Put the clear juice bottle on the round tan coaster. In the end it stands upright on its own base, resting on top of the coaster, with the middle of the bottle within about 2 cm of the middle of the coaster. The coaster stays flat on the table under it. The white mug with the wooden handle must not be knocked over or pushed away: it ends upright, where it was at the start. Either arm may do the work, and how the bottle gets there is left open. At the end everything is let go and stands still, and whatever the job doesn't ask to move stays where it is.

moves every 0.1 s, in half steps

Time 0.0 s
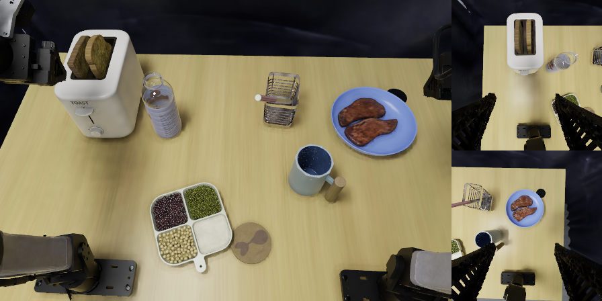C560 R592604337499591542600503496094 L415600346503587548600502491094

L511506504504502500500
L522512510509504500500
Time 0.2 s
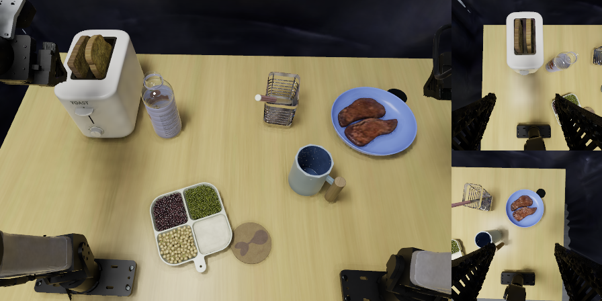C560 R592604337499591542600503496094 L416602346503588547600501491094

L549522523522510498500
L573518533537514495500
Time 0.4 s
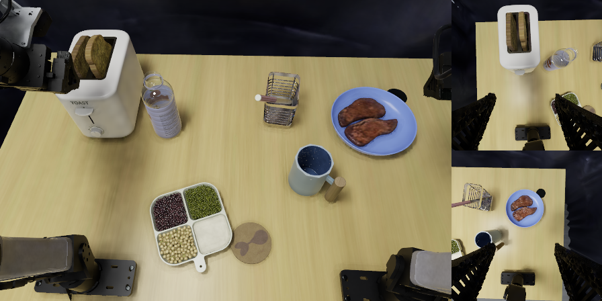C560 R592604337499591542600503496094 L421607347506588547599500486094

L597518549554518493500
L610516565565518490500
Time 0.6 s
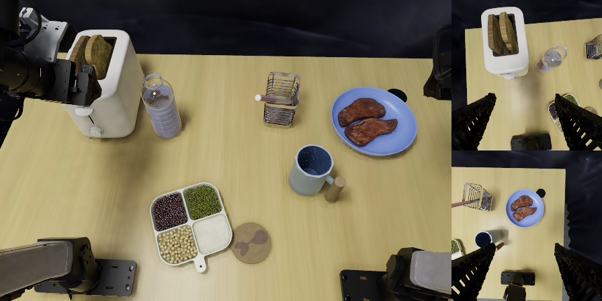C560 R592604337499591542600503496094 L427611347510585551598500481094

L611512577569518486500
L604500585571514482500
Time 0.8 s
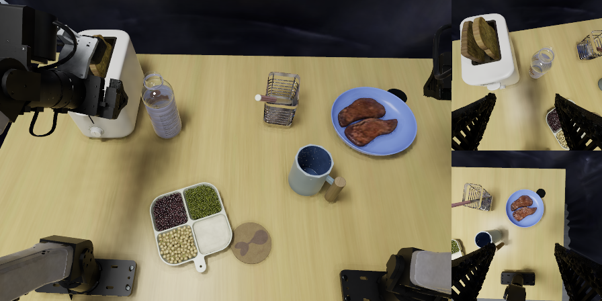C560 R592604337499591542600503496094 L439620350518578560596500471094

L587482582567510482500
L577468576562508482500
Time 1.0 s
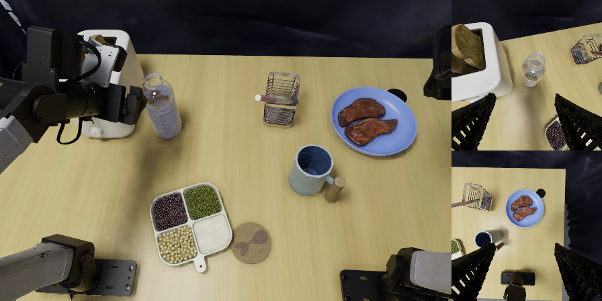C560 R592604337499591542600503496094 L445624353522573565594501467094

L555452562553502483500
L538450551540498485500
